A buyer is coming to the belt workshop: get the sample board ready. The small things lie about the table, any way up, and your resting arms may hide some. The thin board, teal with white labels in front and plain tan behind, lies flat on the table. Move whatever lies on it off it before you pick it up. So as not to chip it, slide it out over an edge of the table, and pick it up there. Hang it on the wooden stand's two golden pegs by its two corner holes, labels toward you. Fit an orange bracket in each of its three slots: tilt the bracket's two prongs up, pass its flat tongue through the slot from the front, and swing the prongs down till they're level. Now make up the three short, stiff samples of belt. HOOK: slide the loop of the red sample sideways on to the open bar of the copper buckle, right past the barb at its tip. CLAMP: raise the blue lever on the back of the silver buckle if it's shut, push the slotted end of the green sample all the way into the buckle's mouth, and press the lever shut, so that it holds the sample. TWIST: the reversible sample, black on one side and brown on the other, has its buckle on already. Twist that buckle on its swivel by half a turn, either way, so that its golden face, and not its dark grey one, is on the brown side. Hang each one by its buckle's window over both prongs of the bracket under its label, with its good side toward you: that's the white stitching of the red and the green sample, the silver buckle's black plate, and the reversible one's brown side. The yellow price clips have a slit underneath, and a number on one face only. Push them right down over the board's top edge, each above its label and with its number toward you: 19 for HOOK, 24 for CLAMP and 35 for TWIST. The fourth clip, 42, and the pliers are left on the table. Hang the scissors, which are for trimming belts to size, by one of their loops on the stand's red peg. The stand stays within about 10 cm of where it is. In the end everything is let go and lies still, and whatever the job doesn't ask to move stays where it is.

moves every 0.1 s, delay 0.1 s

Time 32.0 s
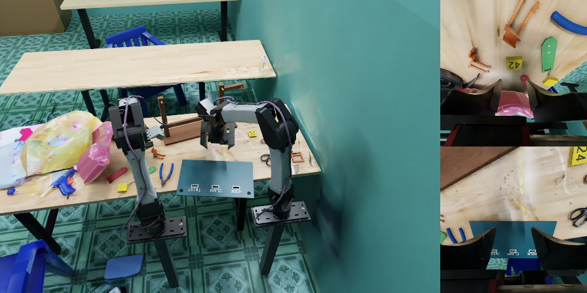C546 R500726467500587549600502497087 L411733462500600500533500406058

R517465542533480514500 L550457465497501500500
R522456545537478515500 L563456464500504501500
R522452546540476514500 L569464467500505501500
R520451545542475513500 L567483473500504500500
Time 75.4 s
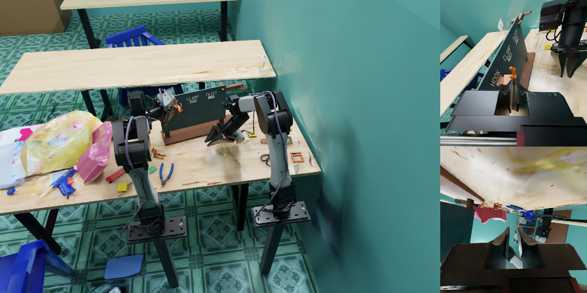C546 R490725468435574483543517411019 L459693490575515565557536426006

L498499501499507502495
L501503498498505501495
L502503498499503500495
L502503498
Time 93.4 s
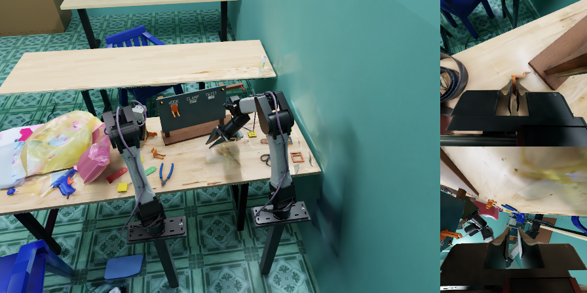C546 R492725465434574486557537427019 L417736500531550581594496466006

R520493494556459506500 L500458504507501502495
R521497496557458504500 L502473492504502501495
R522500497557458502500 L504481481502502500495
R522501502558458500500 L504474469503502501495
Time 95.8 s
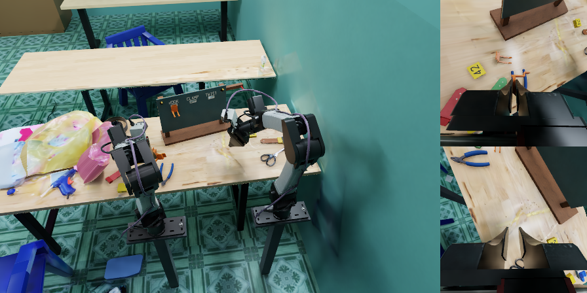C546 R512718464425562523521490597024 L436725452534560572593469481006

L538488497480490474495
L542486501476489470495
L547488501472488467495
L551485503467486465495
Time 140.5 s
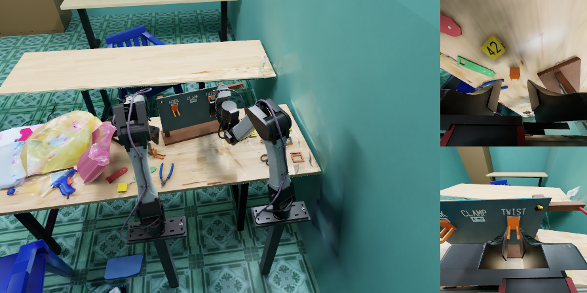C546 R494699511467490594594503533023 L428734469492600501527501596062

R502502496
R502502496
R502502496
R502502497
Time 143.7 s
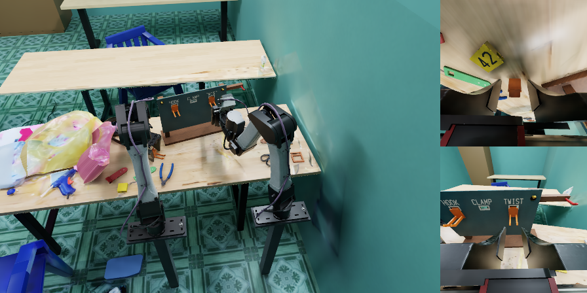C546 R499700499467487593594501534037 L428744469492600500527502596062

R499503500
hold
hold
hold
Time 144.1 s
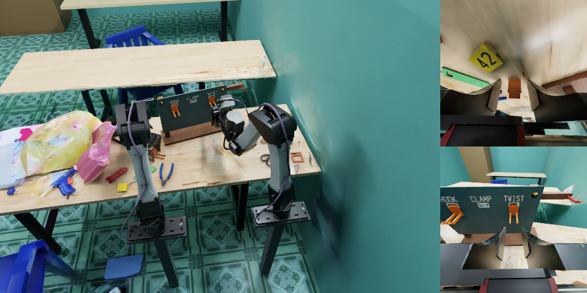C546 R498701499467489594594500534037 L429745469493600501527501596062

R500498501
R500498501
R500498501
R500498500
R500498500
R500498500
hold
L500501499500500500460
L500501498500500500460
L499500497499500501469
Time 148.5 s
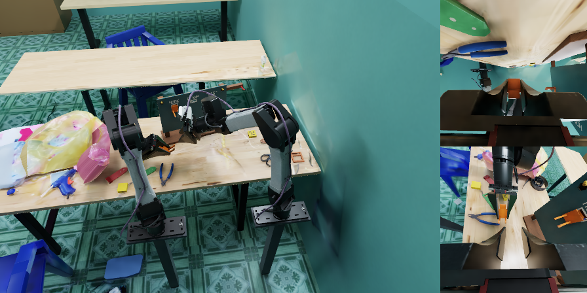C546 R460711464407536506497478597037 L449727459566574511496489599027

R499501497 L503481517508496492490
R498497499 L502482517508496492490
R499498500 L502483515507496493490
L501485513507497494490
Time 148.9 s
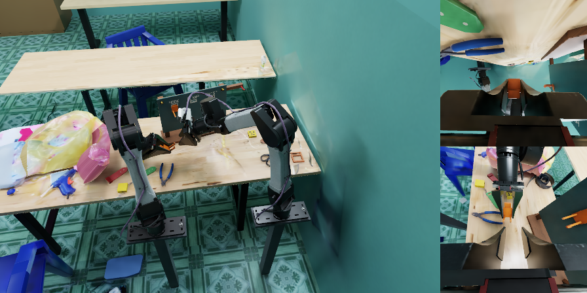C546 R460712462407537502495481598037 L449726460569572514494487599027

L501487511506498496490
L501490507504499497490
L501494504
L500497501
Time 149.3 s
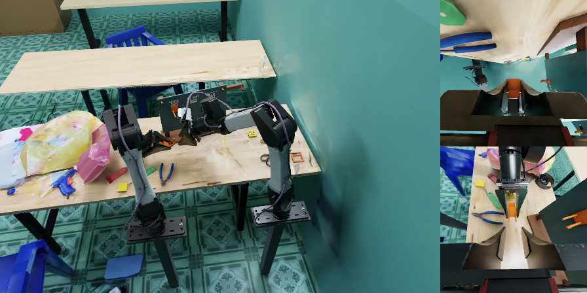C546 R460712462407537502495481598037 L449723463571568519491482598027

hold
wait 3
R495503500499501499500
R490506500499500497500
R483508501499499497500
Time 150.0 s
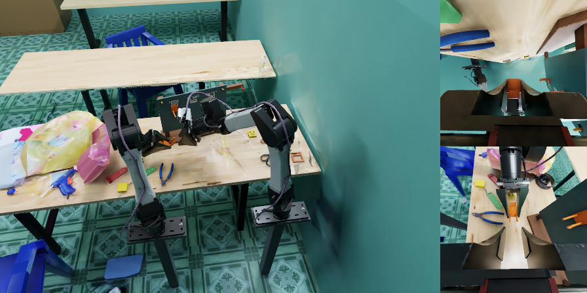C546 R459712462407537501494481598037 L449723464572567519490482598027

R479510502499499497500
R483510503
R488509504499501497500
R495506504
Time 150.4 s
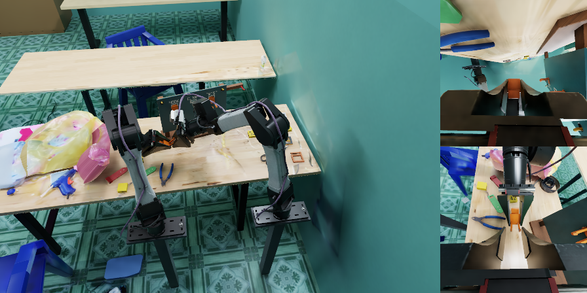C546 R453714461408538497490482598037 L449722464572567519490482598027

R499503505
R501503504
R501503504
R501503504
R501503504
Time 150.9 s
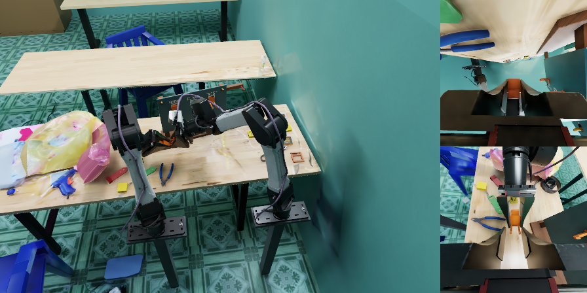C546 R452715461408538497489482598037 L449722464572567520490482598027

R501503503
R500503502
R500502501
hold
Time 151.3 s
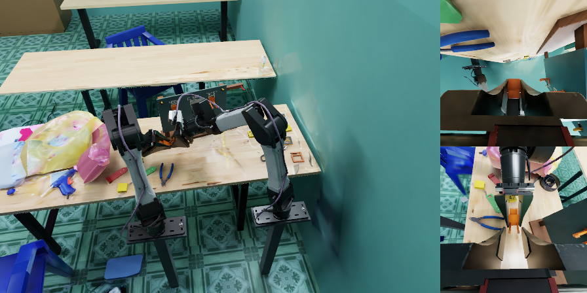C546 R452716462408540499491482598037 L449722464572567520490482598027

hold
hold
hold
R500499499500499501473
R500499500500499501473
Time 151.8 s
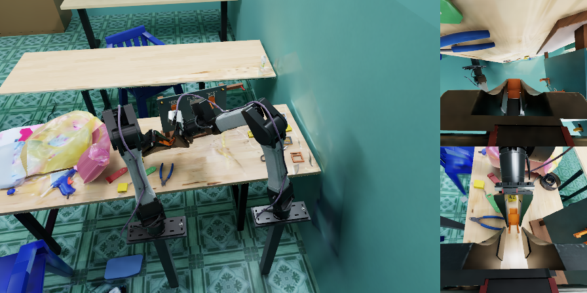C546 R452716462408540499491482598032 L449723464571567519491482598027

R500499500500499501483
R500499499500499501488
R500499499500499501488
R500499499500499501488
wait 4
L502498495499501500516
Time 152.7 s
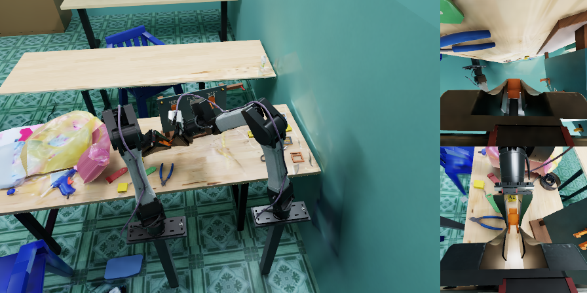C546 R452716462408540499492482598023 L449723463571567519491482598027

L504498490497503499516
L494487490500504500513
L482477492503504501500
L471473497504502503500
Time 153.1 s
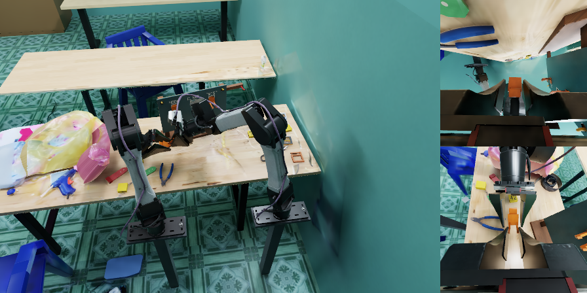C546 R452716462408540498490483598023 L448720462572567517492483598042

L468475497504501504500
R504506502498504497490 L480489493499501504500
R508512502495506494490 L491500490495501503500
R523508509489518488490 L504504487492503513500
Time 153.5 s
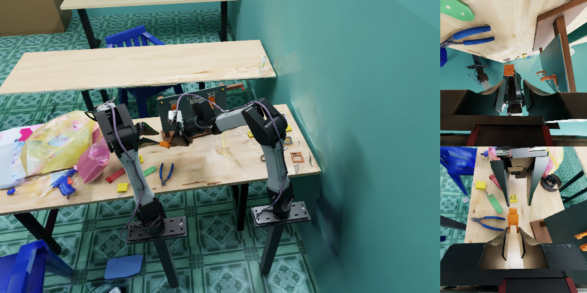C546 R451715462408539498490483598023 L438713463568570522492477597042

R538503516484529483490 L509501486492505523500
R557488520481541478490 L506495486499506537500
R571466525484549477490 L502494487505507546500
R580449521489552478490 L481508487507504549505
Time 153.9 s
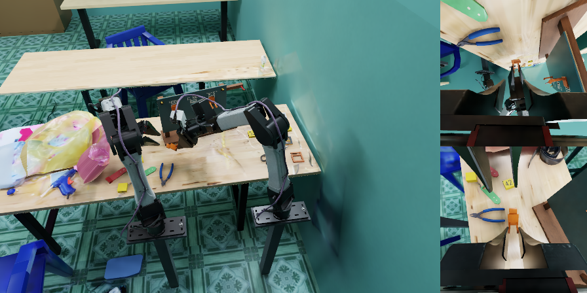C546 R460719464417555511512498599023 L440710459551584517504479598042

R585447513491552478490 L460524490507500549505
R581460510490548478490 L442538493506498549509
R574470513489546478490 L434541496507499550506
R552479527491539481490 L425537492506497553510
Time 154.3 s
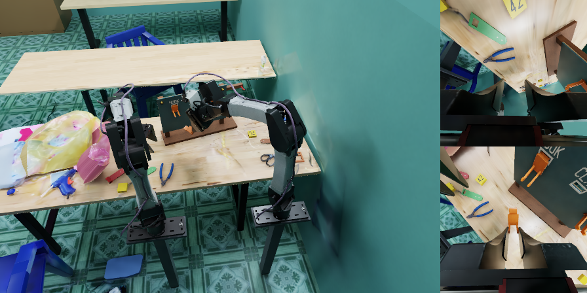C546 R477702472438567540553499585023 L433713450511598518517480597051

R534484538494534483490 L418531489507496555507
R519495538496525486490 L415521482505492556510
R515505530496518487490 L413511478504489556506
R519507512496512489490 L421503471503486553510
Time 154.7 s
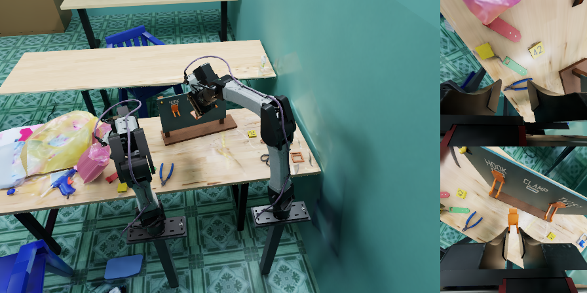C546 R480694484456574552573496568023 L416724439466593516522492597063

R520502502497508491490 L429499464503483550507
R514496504498505493490 L450504465500486538507
R507491512500503494490 L466508469498489527500
R506491513501503495490 L477504485499493518500
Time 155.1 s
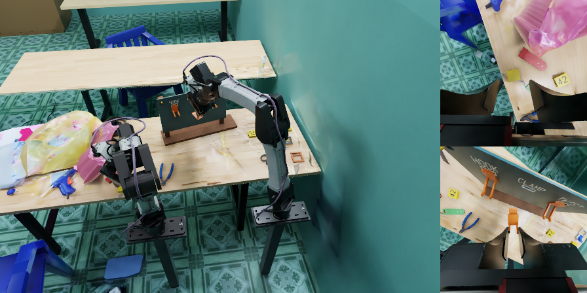C546 R480695487462577551576494565023 L402729424433574506513504599073

R511498507500503494490 L483499496501495513500
R516502500499503493490 L486495504504497510500
R515501500499503494490 L488495505504497508500
R515500501500503494490 L489496505504498507500
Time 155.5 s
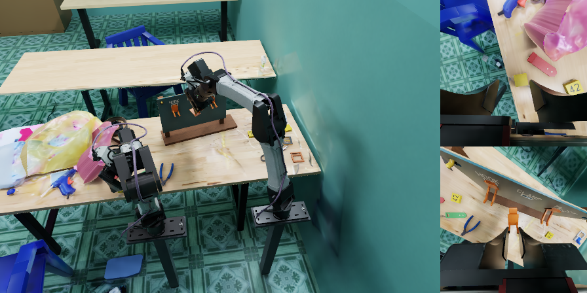C546 R479694489461576552576494565023 L400730420428569502510507599074

R515500502500503494490 L490497504503498507500
R513500502500503495490 L491498504503498506500
R509499502501502496490 L494498505503499505500
R505500501 L496498505503499503500
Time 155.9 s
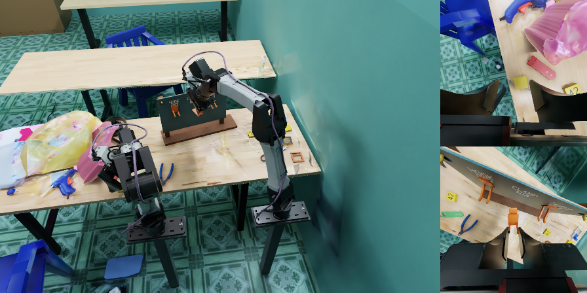C546 R481694489465577553577492563023 L398729420425566502508507599074

L498500504
L500501502
L501502501
R498500500 L502503500
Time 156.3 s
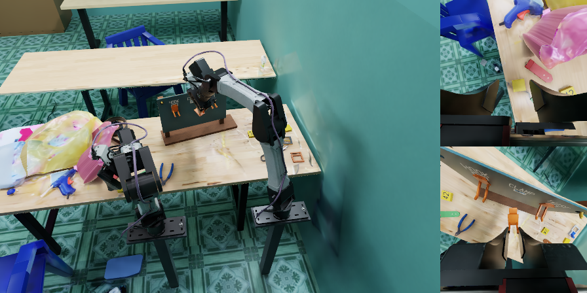C546 R483694489467578553577490562023 L397728421423564503507504600074

R498500500 L502502500
R498500500 L501502499
R498500500 L501502499
L501502499
L501502499
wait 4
R500499502
R501498504500500499490
R499497507
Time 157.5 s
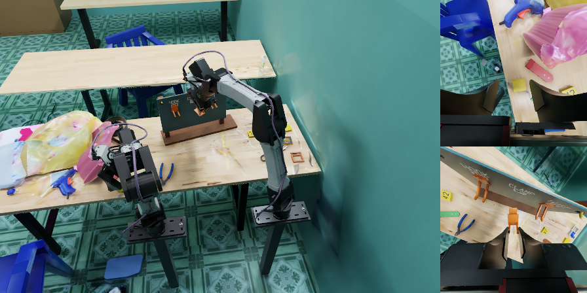C546 R483694489467578553577490563023 L397729421423564503507505600074

R498496511
R499496512
R500496513498500499490
R503498510
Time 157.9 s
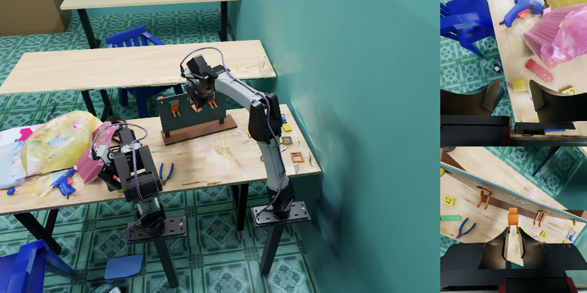C546 R480692494466576555577489563023 L397729421423564503507505600074

R504500506498501499490
R505502501
R504502499
R504502498
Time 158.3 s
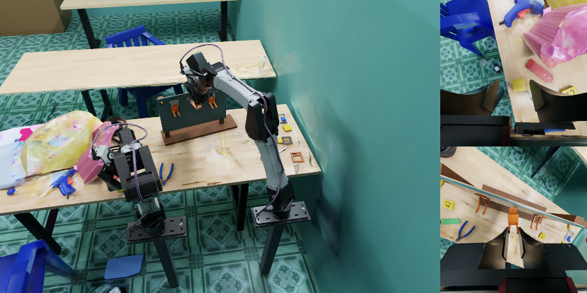C546 R479691496467576556578489562023 L397729421423564503507505600074

R504503498
R504503498
R504503498
R504502498
R503502499
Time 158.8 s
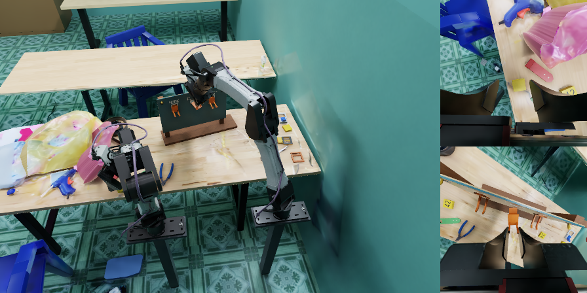C546 R480691496467577555578489562023 L397729421423564503508504600074

hold
hold
hold
hold
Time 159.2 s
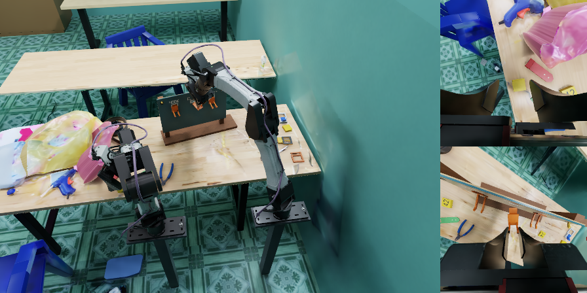C546 R481691496468577555578489562023 L397729421423564503508504600074

hold
R499500500499499500490
R499500501
R499499503
R499499503
R499498504
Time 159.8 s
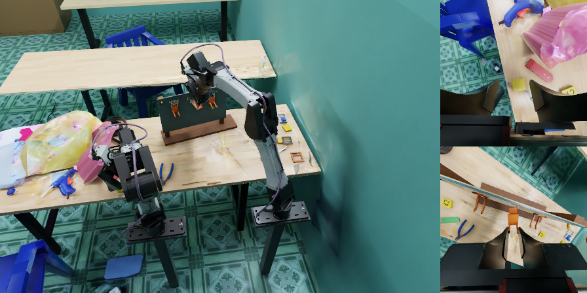C546 R480691497468578554578489562023 L397729421423564503508504600074

R500499504500501500490
R501499504
R499499503499506502490
R497498502498509504490
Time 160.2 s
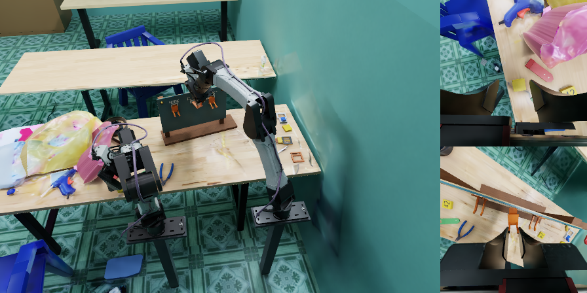C546 R480691498468578554578489562023 L397729421423564503508505600074

R495498502498511504490
R494498501499512503490
R495499501500510502490
R498500501500508501490
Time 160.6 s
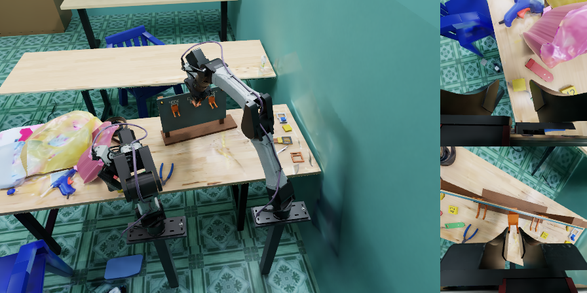C546 R479690500468577555582494557023 L397729421423564503508505600074

R499500500500506500490
R499500500501505499490
R499500500501504499490
R500500500501504498490
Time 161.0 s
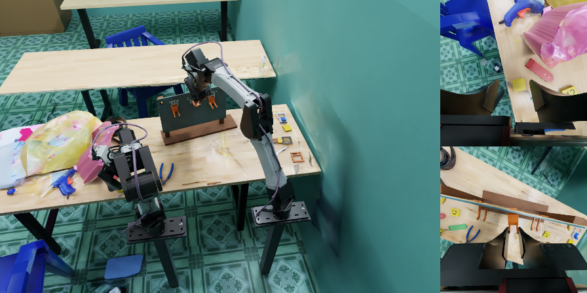C546 R478690500469577555584495554023 L397729421423564503508505600074

R500500500501503498490
R500500500501503499490
hold
hold
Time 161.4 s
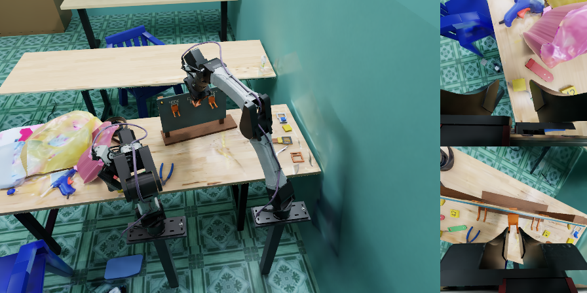C546 R478690500471577556585494552023 L397729421423564503508505600074

hold
R500501499500506501490
R500501499499511502490
R499501499498513503490
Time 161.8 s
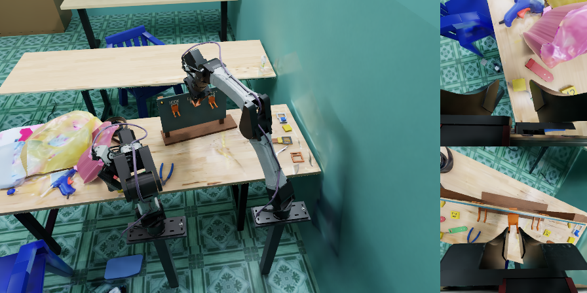C546 R478690500472577557587495549023 L397729421423564503508505600074

R498501499498514504490
R497501500498512504490
R495500500498510503490
R495499506500507503490
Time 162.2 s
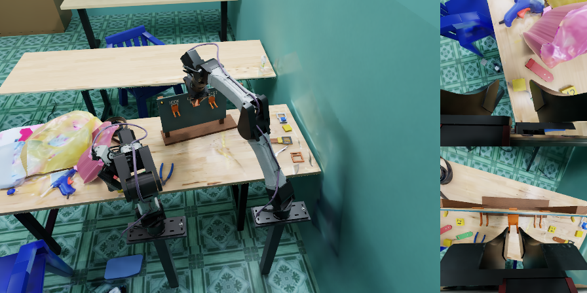C546 R477690500477577560593498538023 L397729421423564503508505600074

R495497510502504504490
R492491512507502506490
R488482514511501508490
R488481514515500509490
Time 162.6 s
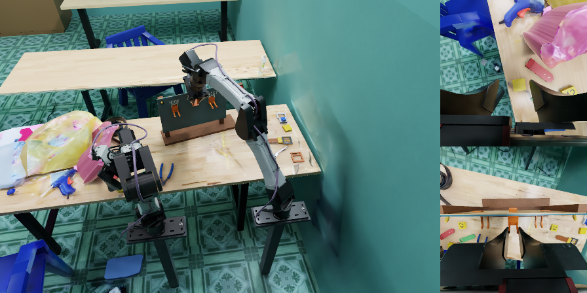C546 R477690500479577561594499534023 L397729421423564503508505600074

R488479515518500511490
R489478515521499511490
R489477514523498511490
R490477513525498511490
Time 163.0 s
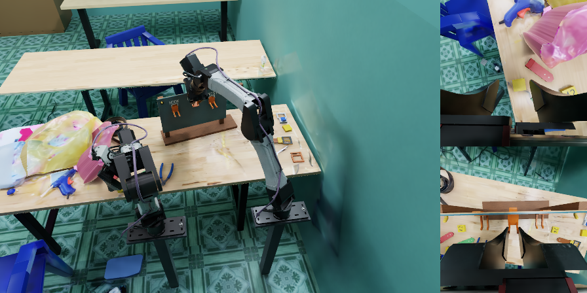C546 R477691500478571567595499533023 L397729421423564503508505600074

R491477512526498511490
R492477511527498511490
R492477510527498512490
R493477510527498512490
